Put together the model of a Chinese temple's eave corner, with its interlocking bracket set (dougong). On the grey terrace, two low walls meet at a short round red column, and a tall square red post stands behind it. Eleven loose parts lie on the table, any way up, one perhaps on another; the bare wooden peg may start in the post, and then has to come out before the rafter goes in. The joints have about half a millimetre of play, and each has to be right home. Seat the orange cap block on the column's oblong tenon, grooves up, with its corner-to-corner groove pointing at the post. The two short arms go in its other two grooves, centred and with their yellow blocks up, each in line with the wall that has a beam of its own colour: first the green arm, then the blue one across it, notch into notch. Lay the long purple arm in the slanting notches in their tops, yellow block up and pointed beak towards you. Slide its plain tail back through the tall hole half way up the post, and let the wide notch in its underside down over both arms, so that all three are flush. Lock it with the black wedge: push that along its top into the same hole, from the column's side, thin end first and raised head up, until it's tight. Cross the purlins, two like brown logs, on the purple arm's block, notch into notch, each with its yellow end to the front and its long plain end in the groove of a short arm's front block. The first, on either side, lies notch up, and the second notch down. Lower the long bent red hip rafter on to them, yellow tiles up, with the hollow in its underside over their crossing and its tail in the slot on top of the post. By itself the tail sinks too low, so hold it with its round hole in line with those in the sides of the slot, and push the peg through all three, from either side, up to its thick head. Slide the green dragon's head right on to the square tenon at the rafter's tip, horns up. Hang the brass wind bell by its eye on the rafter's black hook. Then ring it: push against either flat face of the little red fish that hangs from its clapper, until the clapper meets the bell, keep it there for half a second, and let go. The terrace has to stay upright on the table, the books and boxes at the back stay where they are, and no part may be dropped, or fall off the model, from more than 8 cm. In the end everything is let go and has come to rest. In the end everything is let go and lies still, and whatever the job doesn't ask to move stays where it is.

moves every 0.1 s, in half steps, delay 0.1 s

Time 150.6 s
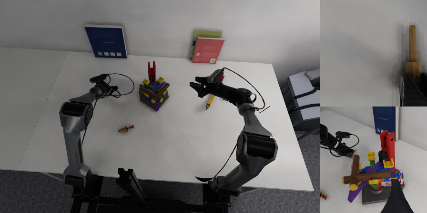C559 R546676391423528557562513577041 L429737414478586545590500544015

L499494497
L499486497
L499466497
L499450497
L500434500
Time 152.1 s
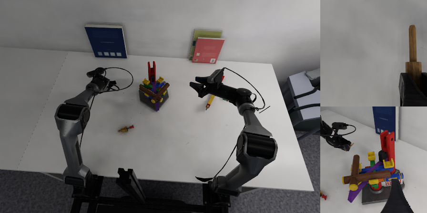C559 R546676391423528557562513577041 L429724414478587544590501544015

L500496500
hold
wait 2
R512518503486506496500 L499480506512510503490
R524536506474512491500 L501458512525518502490
R548560515457528483500 L513428515542534503490
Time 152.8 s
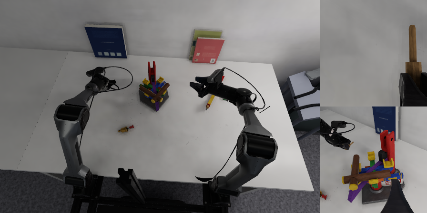C559 R547677391424531557564516576041 L429721414479585549591498542015

R570578520448540475500 L522408514554546506490
R597578528447556472500 L545394498560558507490
R614572533449566471500 L561388481561564505490
R623564535457572474500 L585394452558570502490
R624560535461576474500 L598400432555574498490
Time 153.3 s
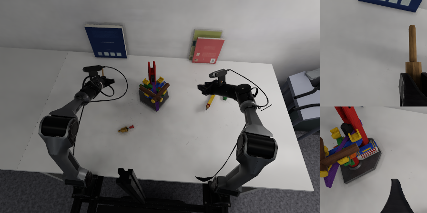C559 R564690395453563562587525542041 L436700413502559581599491505015

R611560531468574479500 L607414405549576498490
R594560529471572481500 L613428388544576495490
R568566524477566483500 L611446372536572492490
R550570520479560484500 L606456363531568490490
R535576515481556483500 L594470367524562491490
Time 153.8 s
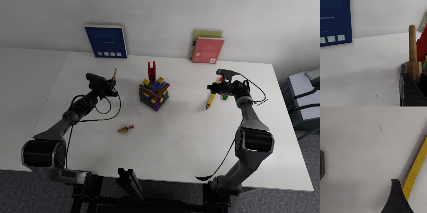C559 R582704399492581558598517491042 L456684392545531584589493455015

R525578513483552484500 L583480373519556491490
R515566515492546483500 L566490389514546493490
R510556517498540484500 L554496402510538493490
R505538518505530485500 L539500426507530494490
R502528521508524486500 L530502441504524495490
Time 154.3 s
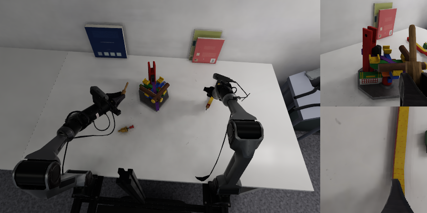C559 R585719400518586547591504459042 L469679371569519570572496430015

R498516519509516489500 L519504462502516496490
R496512518508510492500 L512506477499510497490
R496504514507504494500 L508508486499506497490
R495500511506500496500 L507508490
R496496509 L507508490
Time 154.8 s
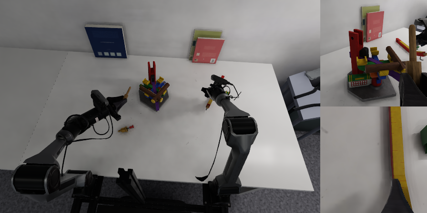C559 R585722402526584548587500451042 L470679367573518567568498427015

R495498507 L506508492
R495498507 L505506493
R495498507 L504504495
R496498505
R495500502
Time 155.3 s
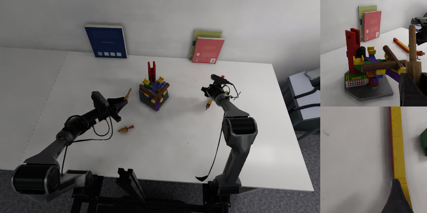C559 R585721403527583549588501452042 L471680366574517565567496426015

hold
hold
hold
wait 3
R508520512
R514540524
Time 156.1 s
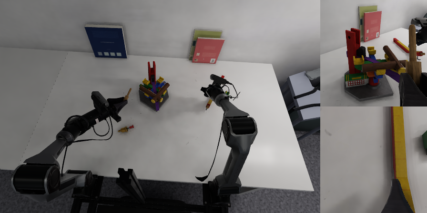C559 R585722403526583550588501452042 L471680366574517565567496426015

R519552532
R522552538
R523540537
R520534533
R516524527
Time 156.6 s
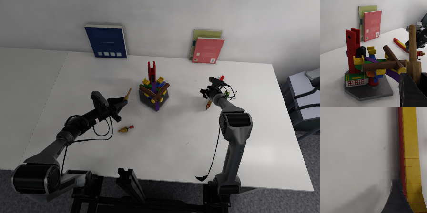C559 R587734408526583549588500453042 L471680366574517565567496426015

R515518524
R512506518
R510498513
R508494508
R508492508
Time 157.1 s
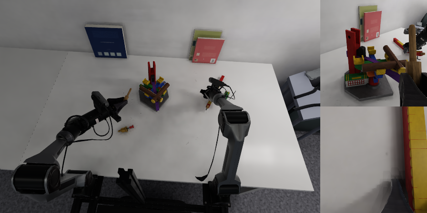C559 R588737410526583549588500453042 L471680366574517565567496426015

R508492508
R507494505502502501486
R504498502500502500486
R502500501500500500492
hold
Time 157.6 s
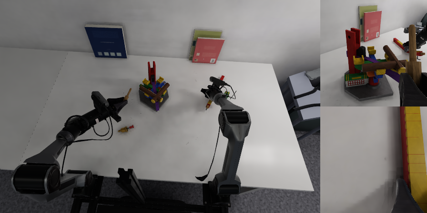C559 R589736411526583550588501452028 L471680366574517565567496426015

hold
hold
R498500499499500502472
R498500499499500502472
R500500500500500500484
R498500499498500499484
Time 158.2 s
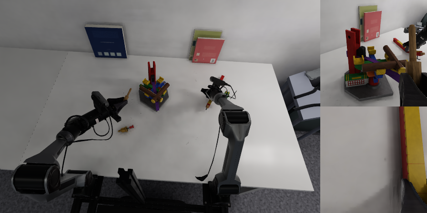C559 R589736411526583550588501452018 L471680366574517565567496426015

R498500499498500499484
R501494498
R499486497
R499468497
R499450497
